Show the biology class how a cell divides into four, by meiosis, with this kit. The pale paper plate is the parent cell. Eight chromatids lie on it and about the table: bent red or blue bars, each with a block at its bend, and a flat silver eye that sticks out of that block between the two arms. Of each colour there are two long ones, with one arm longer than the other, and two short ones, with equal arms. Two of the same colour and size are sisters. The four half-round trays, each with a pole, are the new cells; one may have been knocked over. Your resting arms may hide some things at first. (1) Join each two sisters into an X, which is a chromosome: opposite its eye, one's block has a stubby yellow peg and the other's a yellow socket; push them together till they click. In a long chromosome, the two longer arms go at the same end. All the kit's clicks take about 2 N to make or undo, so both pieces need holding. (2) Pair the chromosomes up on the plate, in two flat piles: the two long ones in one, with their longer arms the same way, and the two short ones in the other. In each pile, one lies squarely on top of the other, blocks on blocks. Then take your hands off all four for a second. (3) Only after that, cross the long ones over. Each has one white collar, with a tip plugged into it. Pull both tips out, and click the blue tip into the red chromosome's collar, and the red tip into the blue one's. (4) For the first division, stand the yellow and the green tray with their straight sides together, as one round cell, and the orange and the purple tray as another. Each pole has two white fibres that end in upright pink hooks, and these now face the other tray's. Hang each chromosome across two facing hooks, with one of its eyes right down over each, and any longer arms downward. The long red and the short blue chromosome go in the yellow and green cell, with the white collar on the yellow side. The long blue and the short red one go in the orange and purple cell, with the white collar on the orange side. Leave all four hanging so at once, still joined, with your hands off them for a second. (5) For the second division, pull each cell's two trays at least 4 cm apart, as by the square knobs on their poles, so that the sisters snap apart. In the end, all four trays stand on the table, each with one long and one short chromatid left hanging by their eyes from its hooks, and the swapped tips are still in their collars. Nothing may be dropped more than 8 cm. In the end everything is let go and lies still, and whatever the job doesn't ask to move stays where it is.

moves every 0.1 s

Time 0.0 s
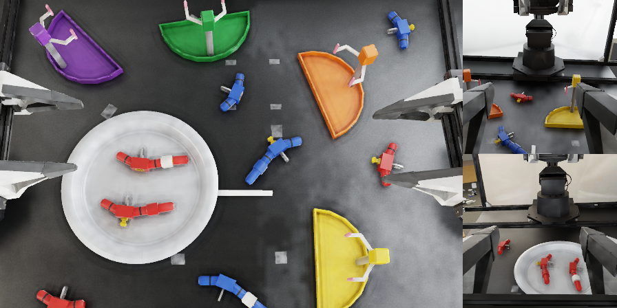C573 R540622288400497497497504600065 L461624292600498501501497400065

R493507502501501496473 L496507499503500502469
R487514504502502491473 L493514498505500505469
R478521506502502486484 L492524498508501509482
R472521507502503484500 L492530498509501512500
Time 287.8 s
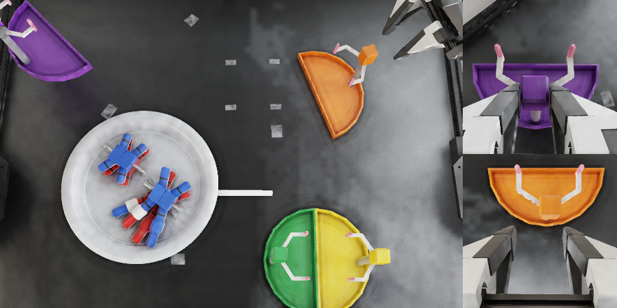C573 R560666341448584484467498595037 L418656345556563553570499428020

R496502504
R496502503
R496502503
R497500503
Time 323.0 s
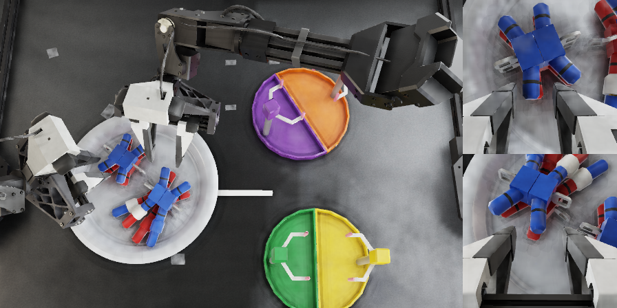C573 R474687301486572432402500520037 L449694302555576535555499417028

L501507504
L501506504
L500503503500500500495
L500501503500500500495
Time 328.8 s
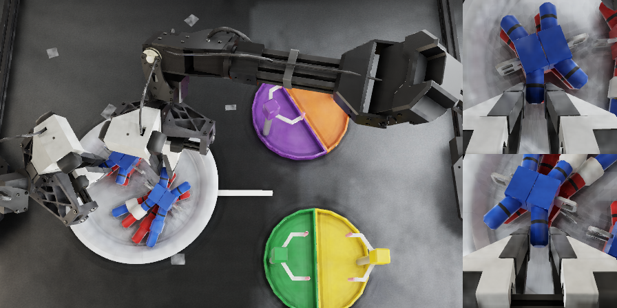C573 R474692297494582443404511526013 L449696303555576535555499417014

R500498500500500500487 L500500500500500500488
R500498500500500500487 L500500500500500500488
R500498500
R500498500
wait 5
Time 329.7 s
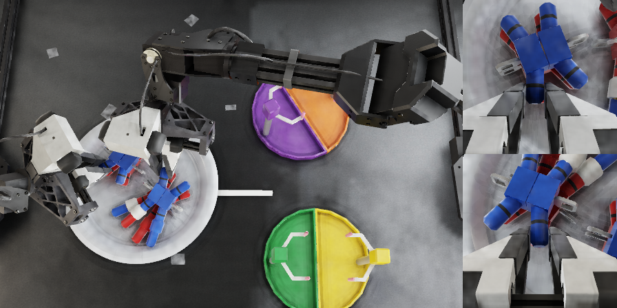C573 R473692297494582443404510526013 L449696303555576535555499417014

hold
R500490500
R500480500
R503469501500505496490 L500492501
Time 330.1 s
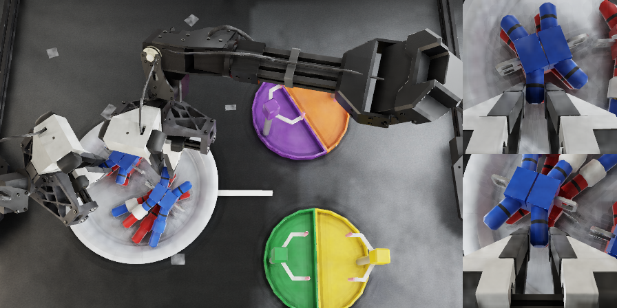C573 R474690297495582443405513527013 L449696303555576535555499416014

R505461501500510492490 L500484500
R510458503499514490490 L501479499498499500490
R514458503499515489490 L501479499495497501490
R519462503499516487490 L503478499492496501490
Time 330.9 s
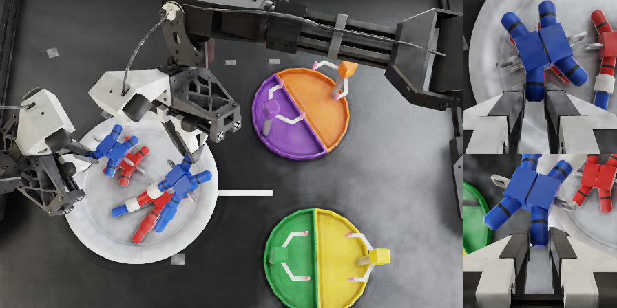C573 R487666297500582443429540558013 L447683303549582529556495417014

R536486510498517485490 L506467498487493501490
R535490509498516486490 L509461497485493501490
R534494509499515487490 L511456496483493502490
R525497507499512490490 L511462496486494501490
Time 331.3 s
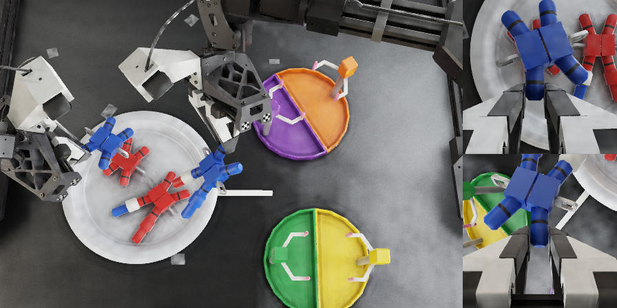C573 R499661299503581442449551569013 L447672302543589518562486423014

R524500507499511491490 L520465493486494501490
R525500506499512490490 L529467489486495502490
R524501508499511490490 L531469490487496502490
R525502509499512490490 L536473488487495502490
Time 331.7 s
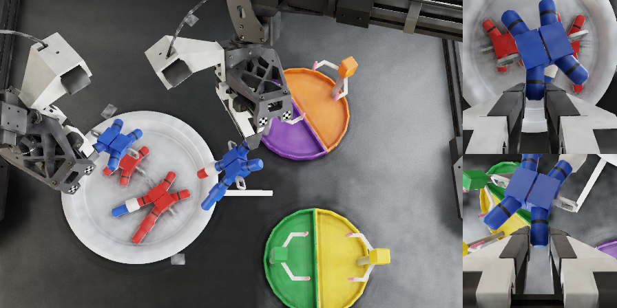C573 R508660301504581441465556575013 L454662298537593506567478430014

R527504508498512489490 L540477487486495502490
R526504508498512490490 L539480487487495502490
R526504508499512490490 L540484488487495502490
R527504507499512489490 L543485486486495502490
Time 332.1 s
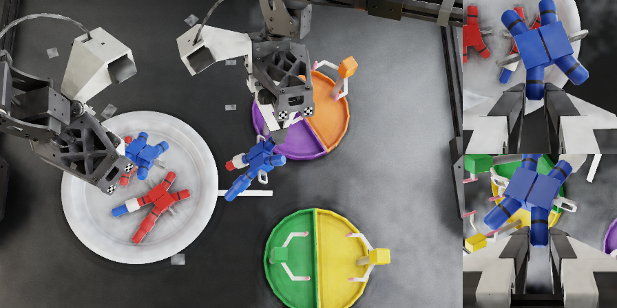C573 R517659302505580440483560578013 L465658292531595493572471437014

R525505507499511489490 L541487487486495501490
R525506507498511489490 L542487487487495501490
R527506508498512488490 L544487486486494502490
R526506507498512489490 L542487487487494502490
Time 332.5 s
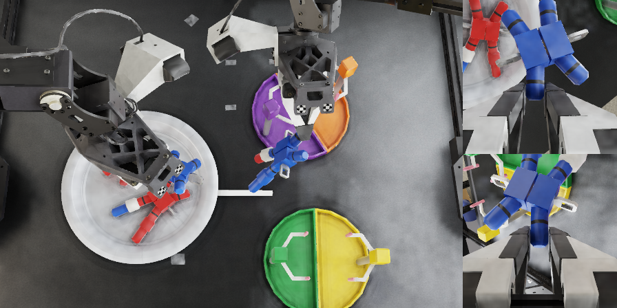C573 R526659304506579438501562579013 L477656286526594479577466446014

R527506507498512489490 L542488487486494502490
R528506507498512488490 L544487487486494501490
R525507506498511489490 L541487488487495501490
R526507506498511488490 L542486487486495501490
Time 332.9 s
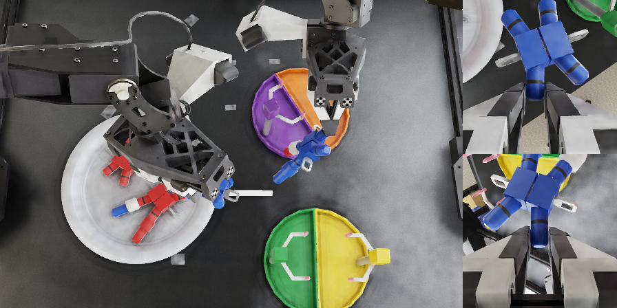C573 R535659305506577437519561577013 L489655280522591465582464456014

R528508506498512487490 L544485486485494501490
R527507506498511488490 L541485488487494501490
R527508507498512488490 L541484488487494501490
R528509507497512488490 L543484486486494501490
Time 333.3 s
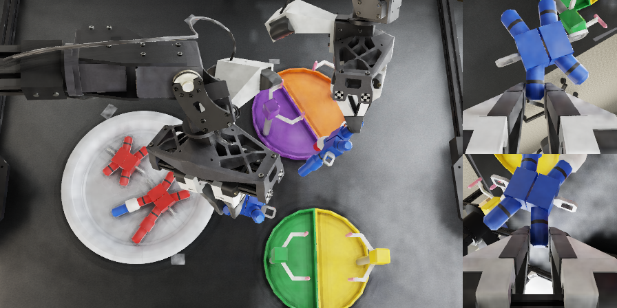C573 R545659306507576436537558573013 L502653275519586452587463467014

R526509506497511488490 L541484487486495500490
R527509506497512488490 L541484487486495500490
R528509506497512487490 L543484486485494500490
R526509506497511488490 L540484487486494500490
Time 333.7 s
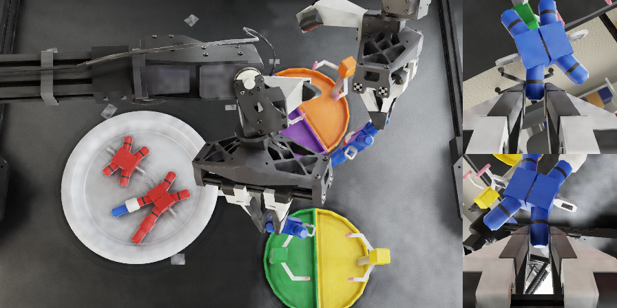C573 R554660308507575434553553566013 L514653269517578440591464479014

R527510506497512487490 L540486486486495500490
R529511505497512487490 L541489485485495501490
R527511505497511488490 L538489486486495500490
R526511506497511488490 L529499488487496499490
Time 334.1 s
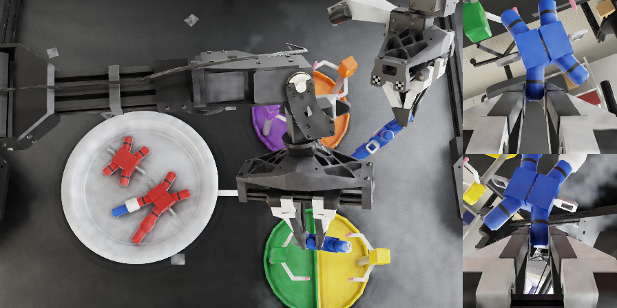C573 R563661309506574433568546557013 L526655264516569430594467490014

R524511505497511488490 L522505491489497498490
R522511504496509489490 L518506494491497498490
R519510503496508491490 L513504497494497496490
R516510503496506492490 L509499500497498495490
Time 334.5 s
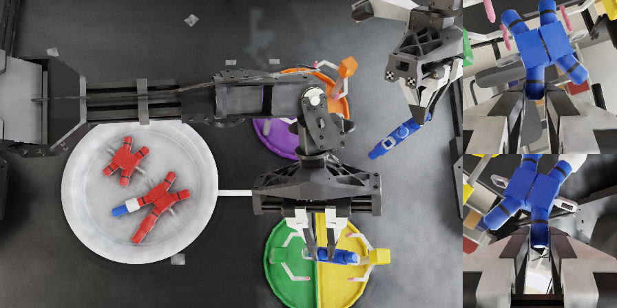C573 R569663310506573432577540549013 L530662262516563424595469494014

R513509503497505493490 L506499500498498496490
R511508502497504494490 L505497501498499496490
R508507501497503495490 L505494502499499496490
R505507501497502496490 L504493501499499496490
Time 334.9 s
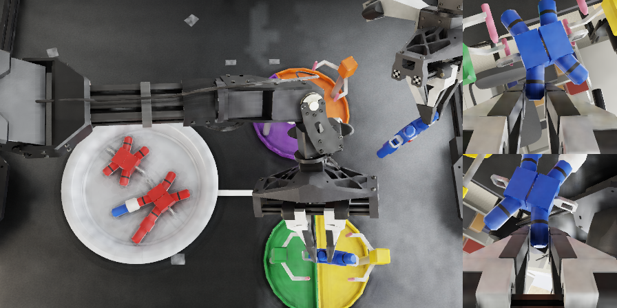C573 R572663310505573432580538546013 L530666262517563424595469495014

R503506501497501496490 L504493502499499496490
R502506502497501497490 L504495502499499496490
R502506502497501497490 L505495502498499496490
R503506501497501497490 L505494502498498496490
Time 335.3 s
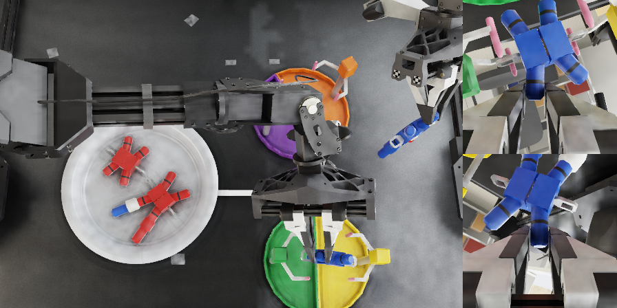C573 R572664311506572431581537546013 L530669261517563424595468494014

R502505501497501498490 L505490502499498496490
R501504500 L505488503499499497490
R501502501 L505486502499499496490
L506485503499499496490
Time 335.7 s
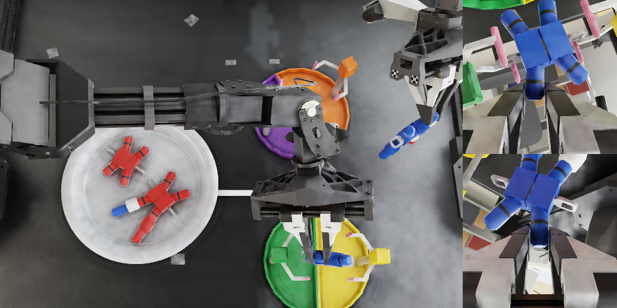C573 R572665311506571430582536544013 L530670261516563424595469495014

L506484503499499496490
L506483502499499496490
L505485503499498496490
L503488502499499497490
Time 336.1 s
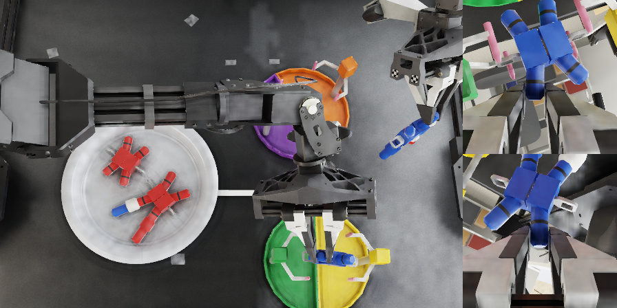C573 R573665311506571429582536544013 L531669262518562424595468496014

L503489502500499497490
L501490501
L501492499
L500494499
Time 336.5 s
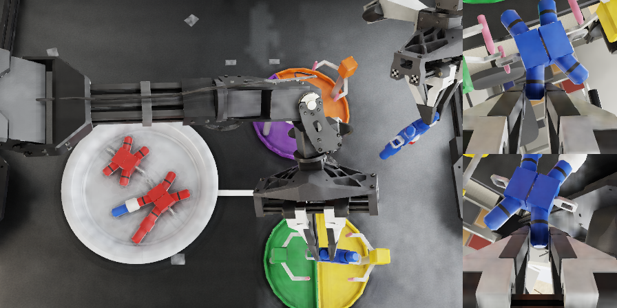C573 R573665311506571429582537544013 L531667262519562424594466496014

hold
hold
hold
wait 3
R497498501503504506490 L498499496499500500490
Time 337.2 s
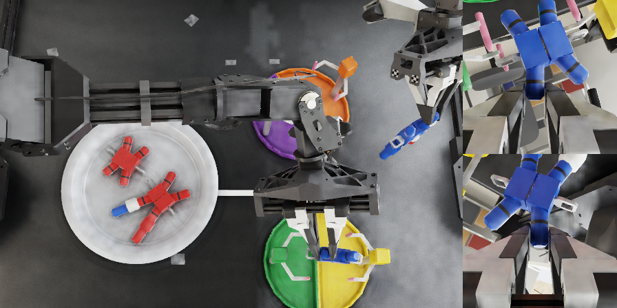C573 R572665311505571430582537544013 L532666262520562424594465496014

R495496502506508512490 L497498495497499499490
R494494504509511517490 L496497492496499499490
R494493505511512518490 L496498491496498500490
R493494504511512517490 L497500490
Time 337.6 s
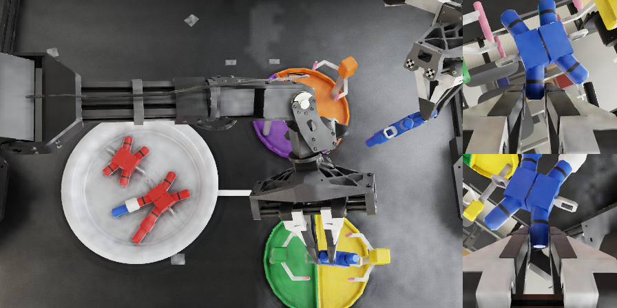C573 R571663312483576438579548538013 L531665261523559422593464500014

R492494504512512517490 L498501488
R492494504512511517490 L498502487
R493493505513511517490 L498502486
R493493506513511516490 L498502486
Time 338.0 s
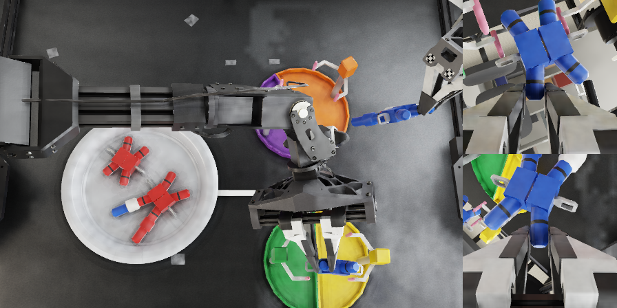C573 R569661314460579453573558537013 L531665258523558422593463500014

R492493506514511515490 L498502487
R492493506515511515490 L498503491
R492492506515510515490 L498502493
R492492507515510515490 L498502497
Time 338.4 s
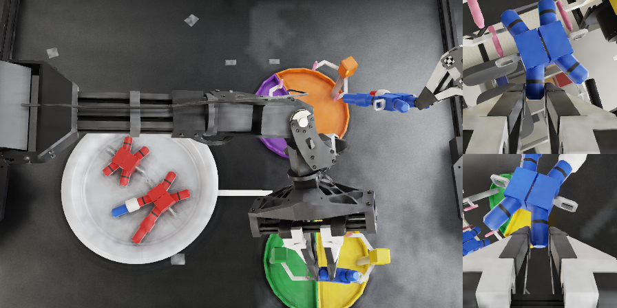C573 R566658315441577473566564540013 L531665256523558422593463499014

R491492508516510515490 L498502497
R491492508516509514490 L498502498
R491491508516509514490 L499502498
R491490509517509514490 L499501498
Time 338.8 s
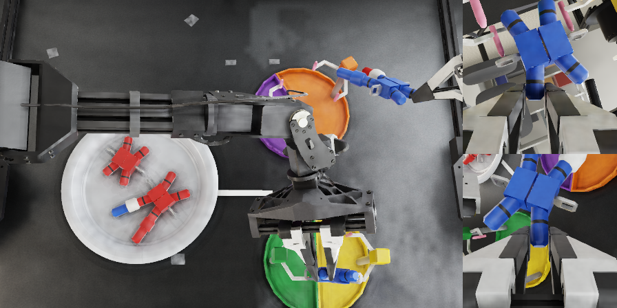C573 R564656317427568495558566547013 L531665255523558422593464500014

R491490509517509514490 L499502498
R490488510517508514490 L499502499
R490487509517507514490
R488485509516506514490
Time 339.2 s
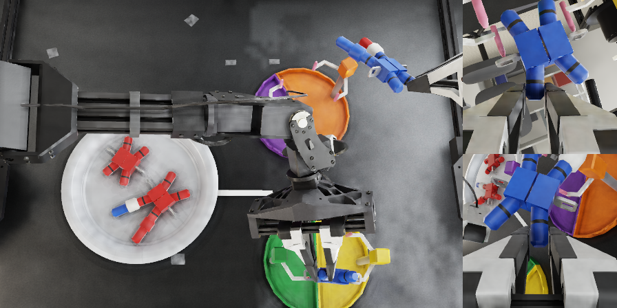C573 R561652320417554516552564557013 L530665255522558422593464500014

R487484510516507515490
R485480512516507515490
R484478513516508514490
R481473516514509512490
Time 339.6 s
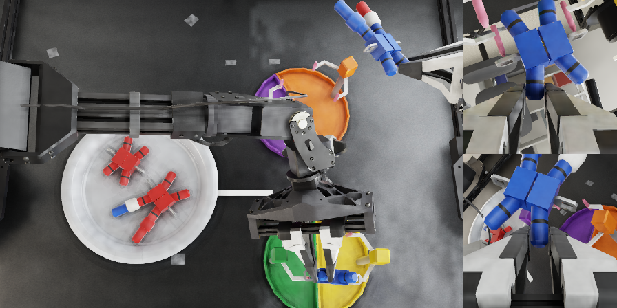C573 R556644324411533533546558567013 L530665255522558422593464500014

R480471518511511510490
R478471520507513505490
R477468522503515501490
R484477514500510500490
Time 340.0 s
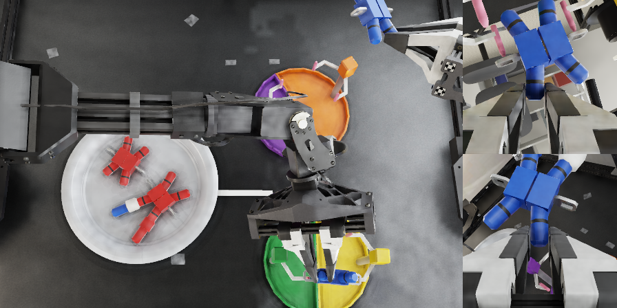C573 R549635330416525548553553566013 L530665255522558422593464500014

R484477514498511495490
R481473518497514491490
R477472515492513488490
R477473513489512486490
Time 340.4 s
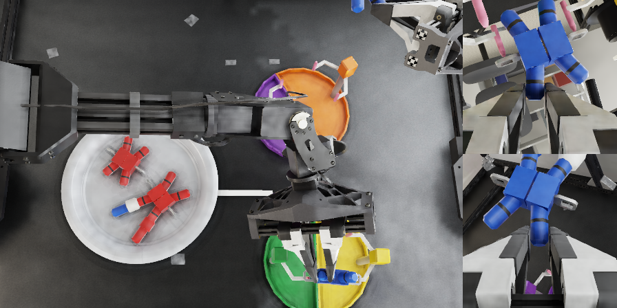C573 R544628336428537559569547555013 L530665255522558422593464500014

R480475512487511485490
R480476510485510486490
R479478505484507486490
R481480504485504487490
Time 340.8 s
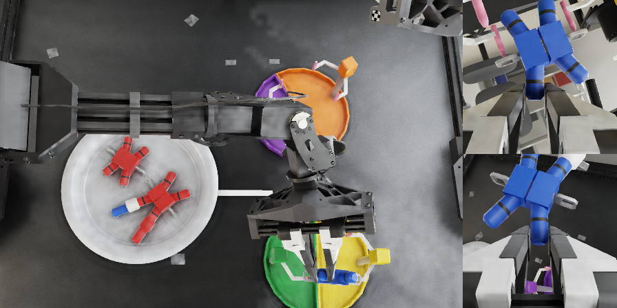C573 R538622339445561557583540538013 L530665255522558422593464500014

R485484501489502492490
R490491498490500493490
R494497495491499492490
R495499494491498492490
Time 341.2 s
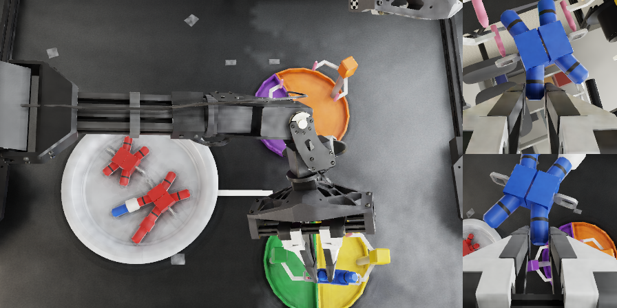C573 R535622337453574547588534534013 L530665255522558422593464500014

R496496497495499496490
R497497498496499496490
R498498498495499495490
R499499498494499494490
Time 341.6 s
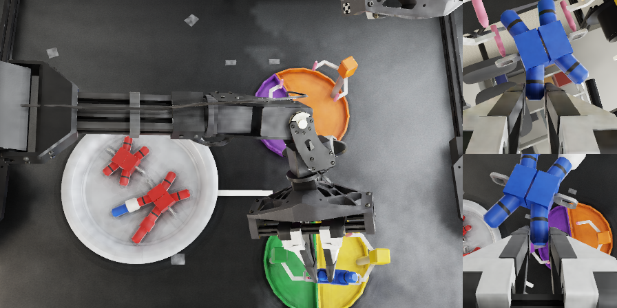C573 R535624335458582540590530533013 L530665255522558422593464500014

R499498498493499495490
R499497499496499497490
R498495501
R498493502
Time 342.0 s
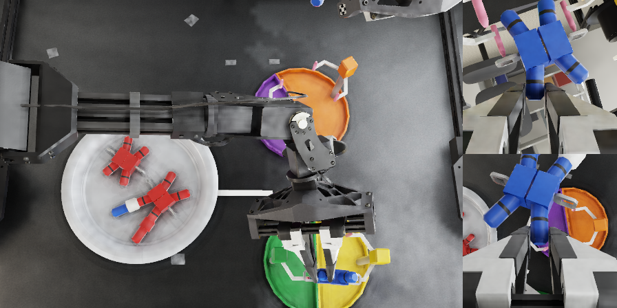C573 R535625334462586534591527533013 L530665255522558422593464500014

R498492503
R498492503
R498492503
R499494502
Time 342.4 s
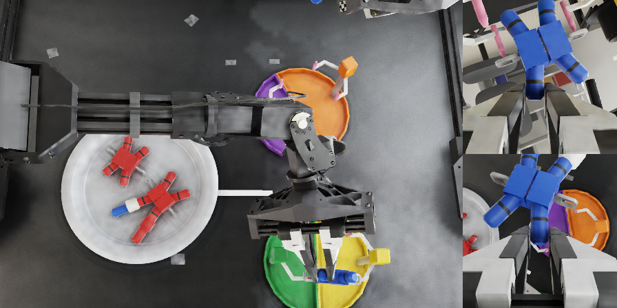C573 R535624335461585535590528533013 L530665255522558422593464500014

R500497502
R500498501
hold
hold
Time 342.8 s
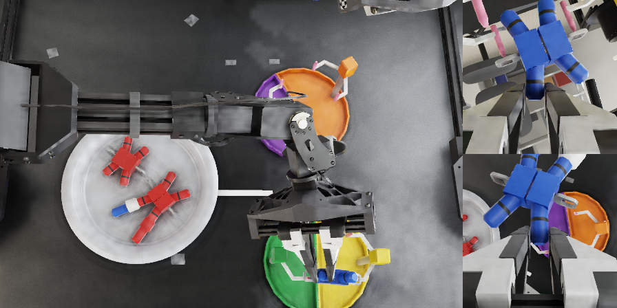C573 R535623335461585536590528533013 L530665255522558422593464500014

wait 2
R500506497493498495490
R500512493487496490490
R501515493483495487490
R501515492481495488490
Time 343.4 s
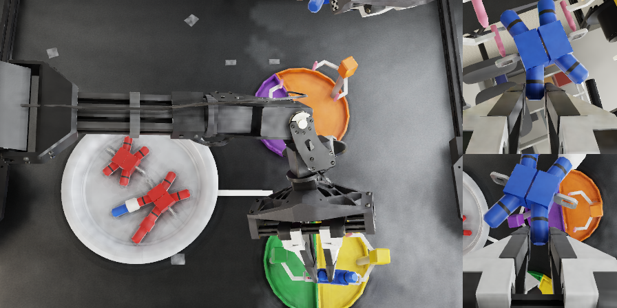C573 R535627333470593521592522533013 L530665255522558422593464500014

R501515492481494489490
R501514492480493490490
R501513493480492491490
R501513493479492491490
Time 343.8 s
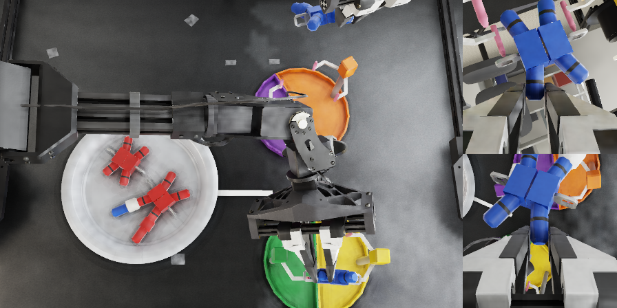C573 R536633332483598497591517537013 L530665255522558422593464500014

R501512494479492492490
R500512493479492493490
R501510492478492495490
R501510493478492496490
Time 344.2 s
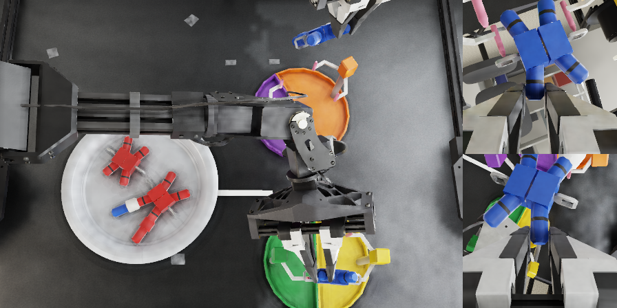C573 R536638331494595471589518541013 L530665255522558422593464500014

R501508493478491497490
R500508494478491498490
R500507493477491499490
R500506493477491499490
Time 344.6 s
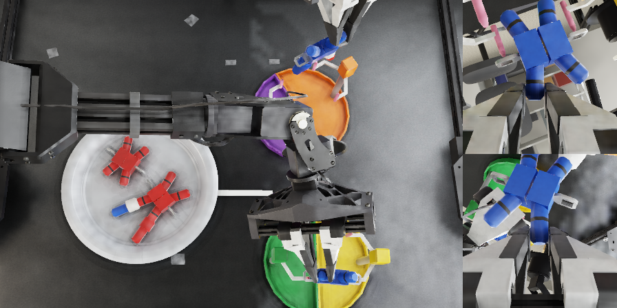C573 R536642330501585447586526544013 L530665255522558422593464500014

R500508494478491500490
R501509493478491501490
R501519494486495502490
R500527495493498501490
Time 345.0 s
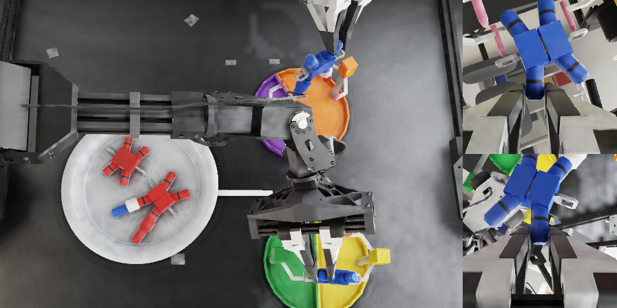C573 R536649330506573432583534544013 L530665255522558422593464500014

R500529495497499501490
R501519494
R502516493
R502515494
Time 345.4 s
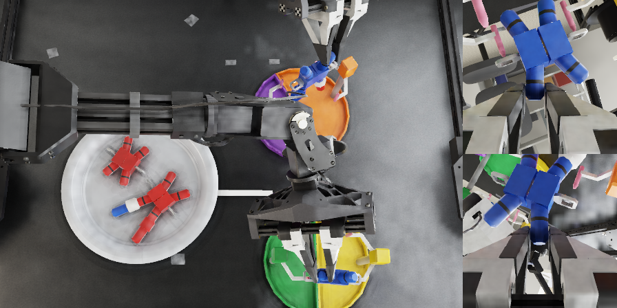C573 R535657330506573432582535545013 L530665255522558422593464500014

R502515494
R502512494
R502506493
R503504493
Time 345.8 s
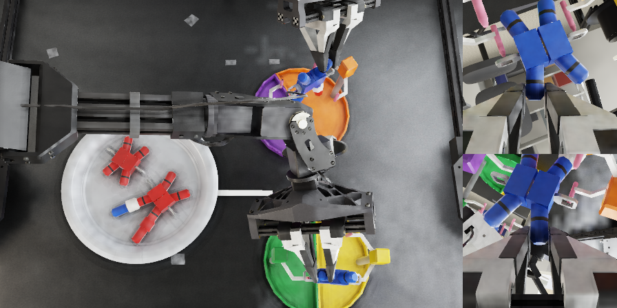C573 R535662330506573432582535545013 L530665255522558422593464500014

R503504493
R502506493
R502506494
R502506494
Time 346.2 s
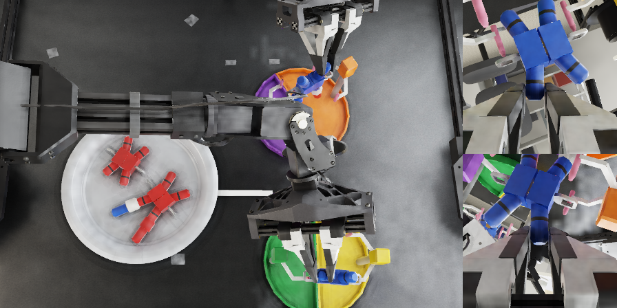C573 R535665330506573432582535545013 L530665255522558422593464500014

R503504493
R503501493
R502499493
R502498493
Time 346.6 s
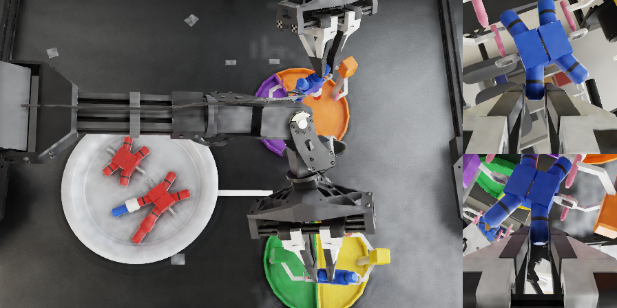C573 R536666330506573432582535545013 L530665255522558422593464500014

R502497494
R502497493
R502497493
R502497494
R501496496
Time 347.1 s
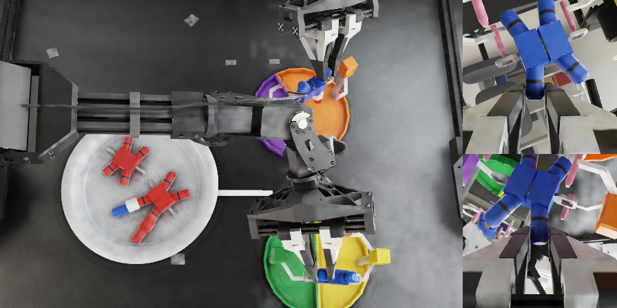C573 R536666329507571430582536544013 L530665255522558422593464500014

R501496498
R500496499
R500497500
hold
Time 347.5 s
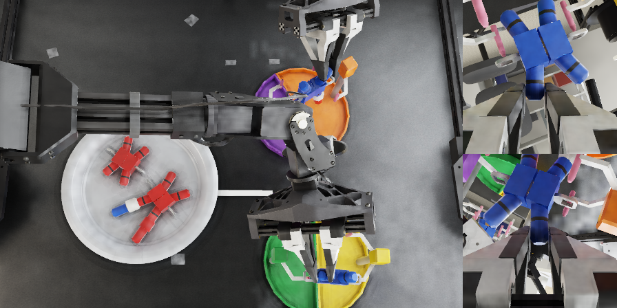C573 R536665328506571430582536544013 L530665255522558422593464500014

hold
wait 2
R500498498500498500490 L500501499
R501497495500497500490 L499502498500501499490
R502496493500496499490 L499503498
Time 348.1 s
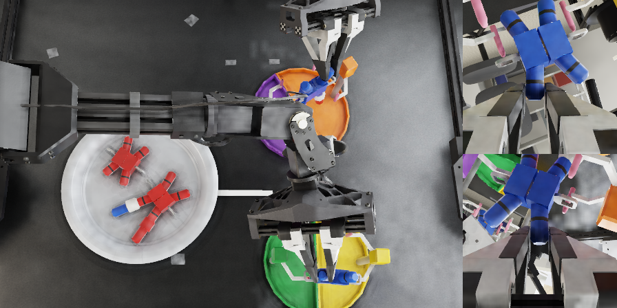C573 R537665328507571430582536545013 L530665255522558422593464500014

R502496492500495499490 L499505498
R502498490500496499490 L499506498
R503499491 L498508498
R504500492 L498509498
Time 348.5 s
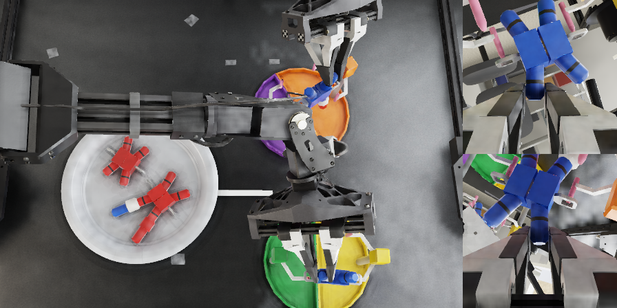C573 R538664325510571430580536548013 L530666255523558422593463500014

R504501492 L498509498
R502501494 L499508498
R502501493 L498509498
R503501492 L498512498
